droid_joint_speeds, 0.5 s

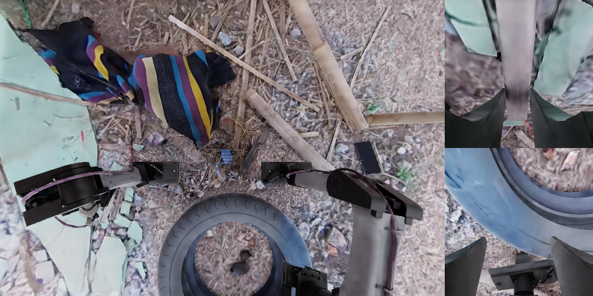R joints 168 88 89 -71 0 2, -297 -237 300, -33 7 -94, 24 97 -1, 73. L joints 112 90 36 -32 -5 -52, -64 496 69, -11 3 -99, 29 96 -1, 26. Camera 53 3 854, 7 -1 -100, 0 -100 1

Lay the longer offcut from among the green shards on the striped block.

[0.00, 0.00, 0.00, 0.00, 0.00, 0.00, 0.17, -0.65, -0.08, 0.18, -0.39, 0.02, 0.06, 0.92]
